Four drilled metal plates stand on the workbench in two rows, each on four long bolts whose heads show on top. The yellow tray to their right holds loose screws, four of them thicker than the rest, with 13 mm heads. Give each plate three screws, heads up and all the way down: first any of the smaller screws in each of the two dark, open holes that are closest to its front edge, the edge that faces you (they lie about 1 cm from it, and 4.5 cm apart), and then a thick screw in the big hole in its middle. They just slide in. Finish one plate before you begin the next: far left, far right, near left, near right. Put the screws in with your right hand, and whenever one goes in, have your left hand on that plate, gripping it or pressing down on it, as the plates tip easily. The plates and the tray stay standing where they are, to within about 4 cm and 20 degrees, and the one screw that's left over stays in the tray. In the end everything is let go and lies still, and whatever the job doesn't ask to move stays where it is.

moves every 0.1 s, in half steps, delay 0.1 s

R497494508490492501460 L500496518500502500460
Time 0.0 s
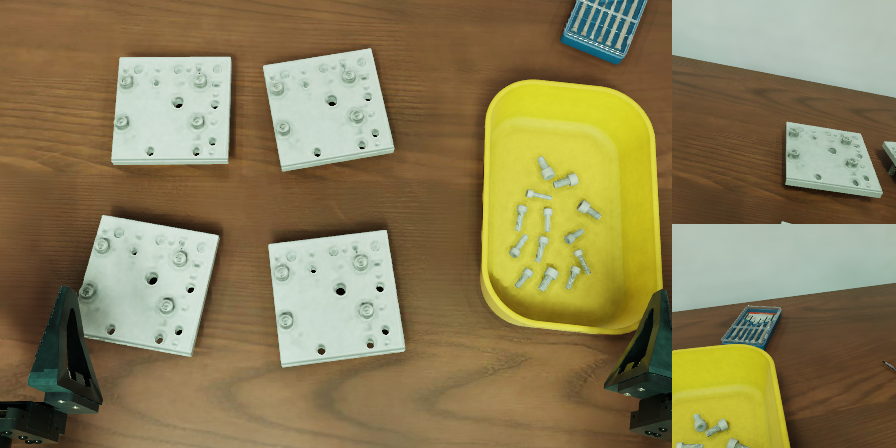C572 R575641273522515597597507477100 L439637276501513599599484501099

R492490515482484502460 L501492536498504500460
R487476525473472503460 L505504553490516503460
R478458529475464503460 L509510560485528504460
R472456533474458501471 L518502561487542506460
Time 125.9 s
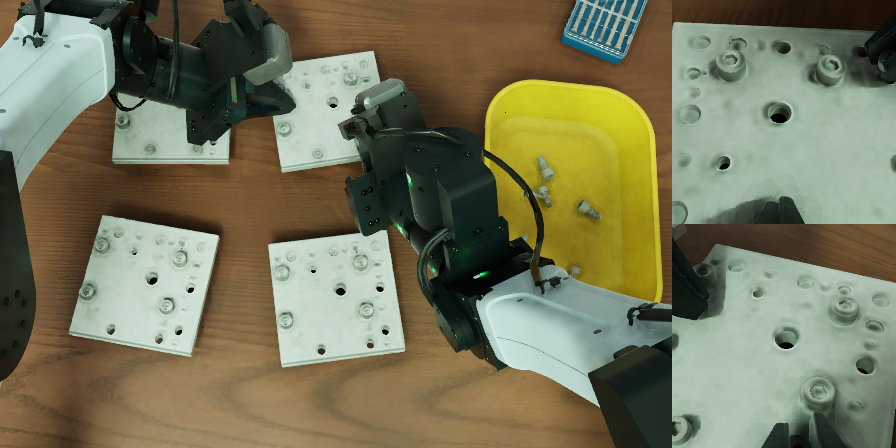C572 R509672322460555574588502547012 L491672332579560506512494401000

R499482504506500503500 L489530493495498509500
R494452513513500508500 L489530493495498509500
R492428515519500510500 L491530495495498509500
R490402519527500511500 L489530495495498509500
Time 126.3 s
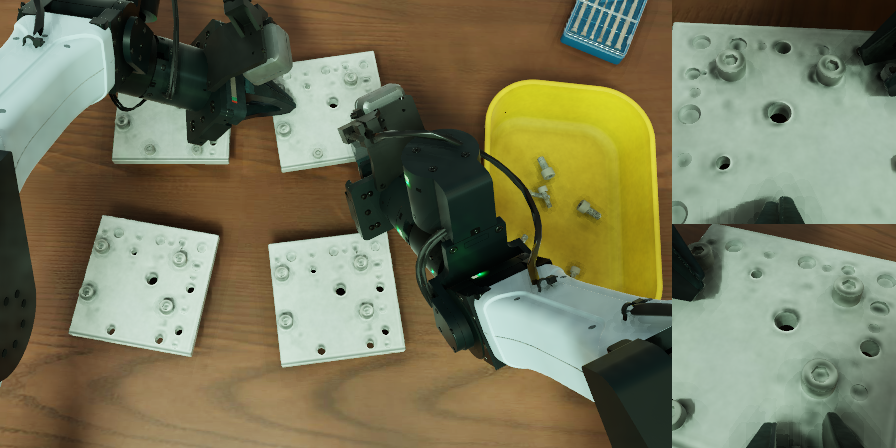C572 R510674322461557573588502547016 L491672332579560506512494401000

R498386514519508508500 L489530495497498510500
R507378507508514503500 L489530495497498510500
R527380497498524498500 L489530493495498509500
R537380497496532498500 L489530493495498509500
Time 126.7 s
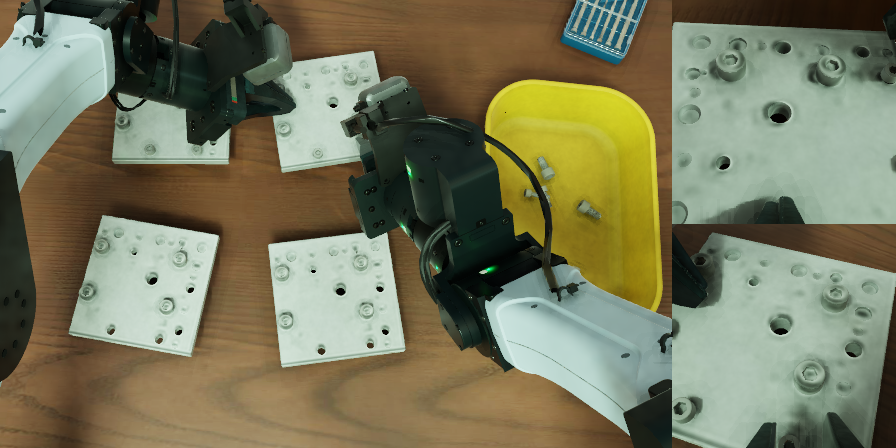C572 R513666318468565569591500542016 L491672332579560506512494401000

R549394492494538499500 L489530493495498509500
R556406489492542499500 L489530493495498509500
R560418486490542501500 L489530493495498509500
R562424486490544503500 L489530493495498509500
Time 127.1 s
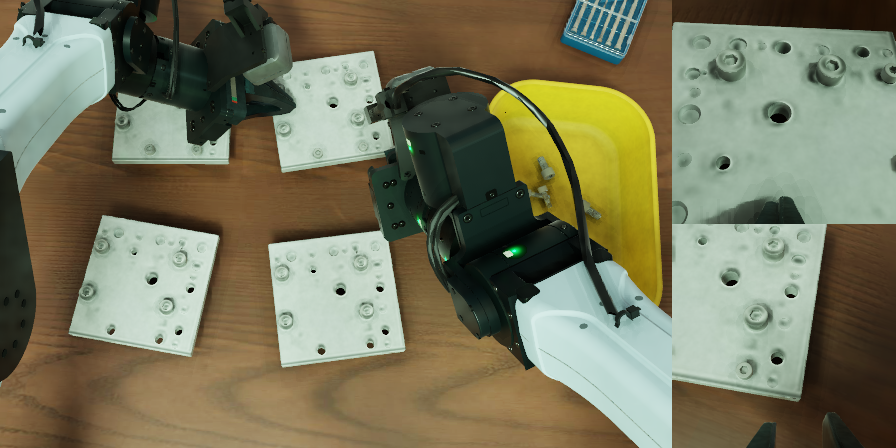C572 R521662312484578561596498528016 L491672332579560506512494401000

R560426488491544505500 L489530493495498509500
R564430490491544505500 L489530493495498509500
R568434491491546507500 L489530493495498509500
R570438491491546507500 L489530495495498509500
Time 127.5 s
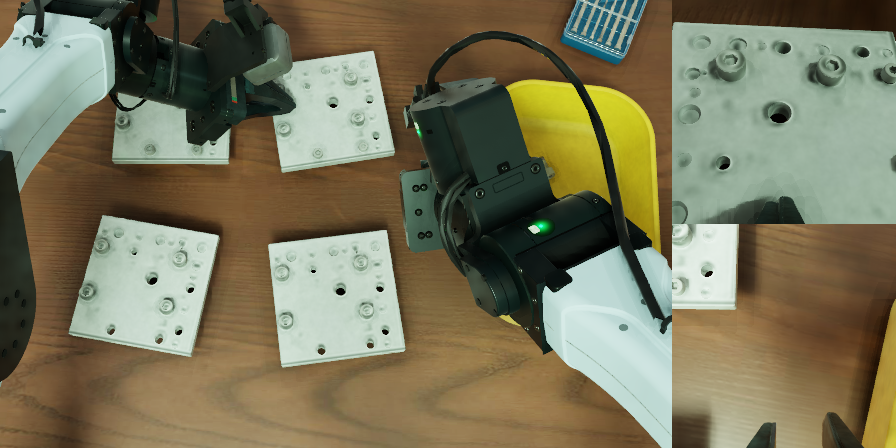C572 R531660304498589545599496511016 L491672332579560506512494401000

R566442488489544509500 L489530495495498509500
R564446488489544509500 L491530495497498510500
R562454488489544511500 L491528495497498510500
R558466485488542513500 L489530493495498509500
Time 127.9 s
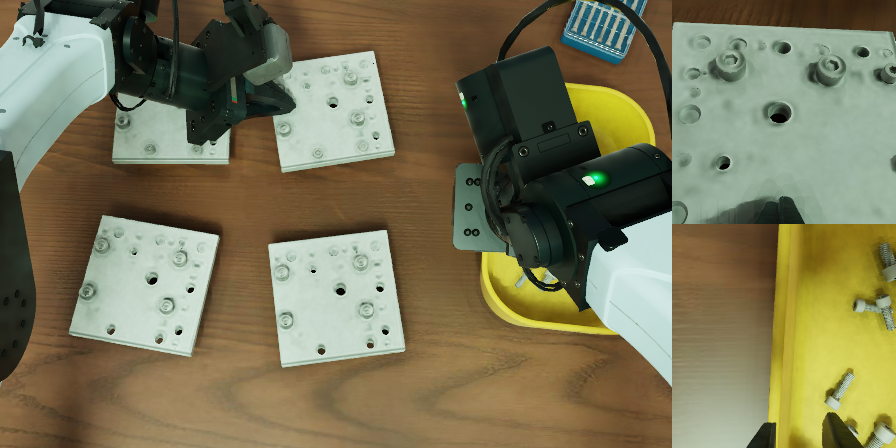C572 R542657297508596528599495491016 L491672332579560506512494401000

R557482483484542516500 L489530493495498509500
R553494483482540516500 L489530493495498509500
R544510487480540518500 L489530493495498509500
R536524490479540520500 L489530493495498509500
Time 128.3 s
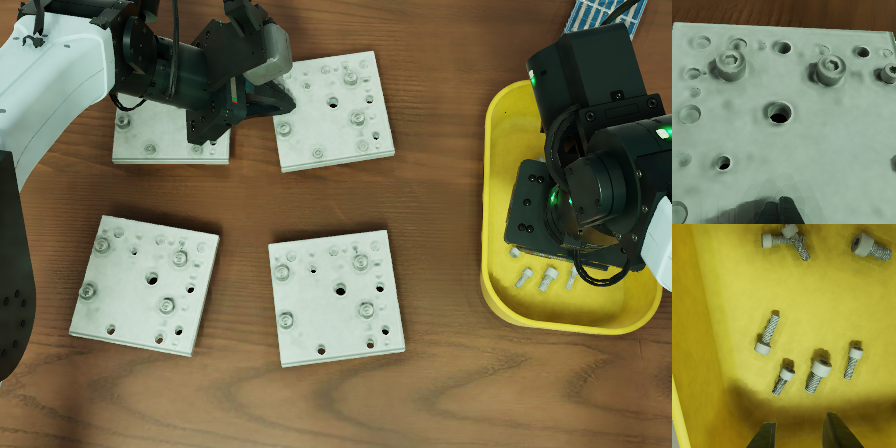C572 R552658291508599509596495472016 L491672332579560506512494401000

R523536497481538520500 L489530493495498509500
R512538502483536520500 L489530493495498509500
R503526508492528517500 L489530493495498509500
R500518512496524514500 L489530493495498509500
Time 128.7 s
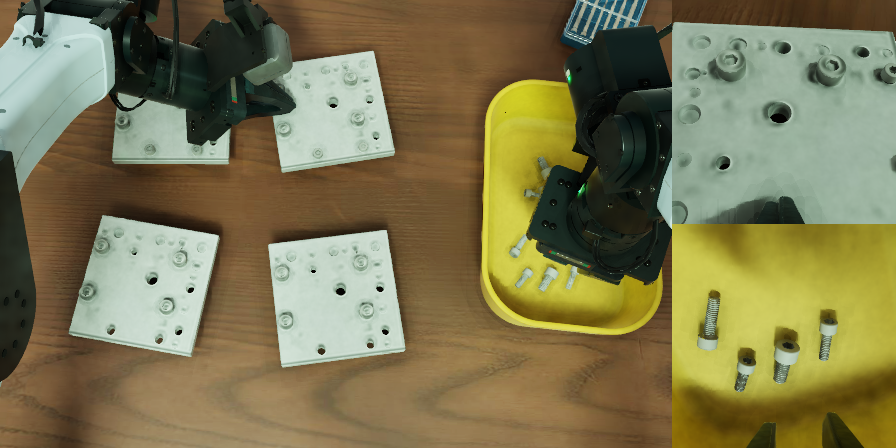C572 R556667288500600491590496456016 L491672332579560506512494401000

R500512514500520512500 L491530493495498509500
R500512516501518510500 L489530495495498509500
R502510516503518508500 L489530493495498509500
R502506518503516506500 L491528495497498510500
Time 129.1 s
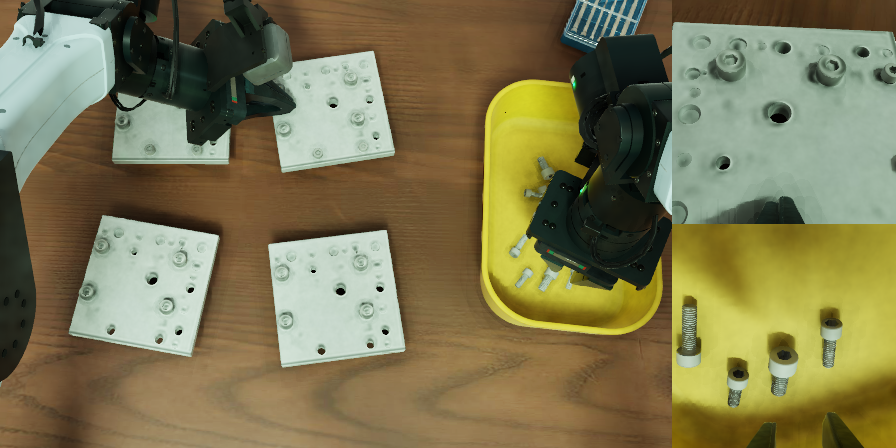C572 R556672287496599485587496451016 L491672332579560506512494401000

R502500518505514507500 L491530495497498510500
R501500520507510505500 L489530493495498509500
R501500522510508503500 L489530493495498509500
R501504520510508503500 L489530493495498509500
